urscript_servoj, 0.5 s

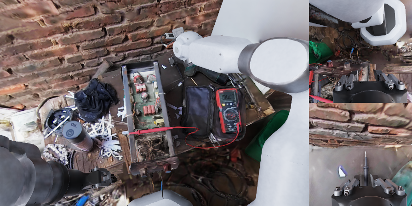R joints -124 -66 52 71 151 -29 13, 692 -315 8, 43 -12 -90, 2 -99 14, 25. L joints -85 -33 82 -129 -39 -27 72, 238 66 245, -4 -33 -94, 7 94 -33, 39. Camera 171 -37 772, 41 -13 -90, -31 -95 0
servoj([-2.1722, -1.1518, 0.9141, 1.2369, 2.6304, -0.5023, 0.2340]) # right
rq_move(184) # right
servoj([-1.4822, -0.5785, 1.4317, -2.2517, -0.6858, -0.4659, 1.2577]) # left
rq_move(144) # left

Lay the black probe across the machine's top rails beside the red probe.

servoj([-2.1870, -1.1542, 0.9159, 1.2205, 2.6250, -0.5018, 0.2295]) # right
rq_move(183) # right
rq_move(140) # left
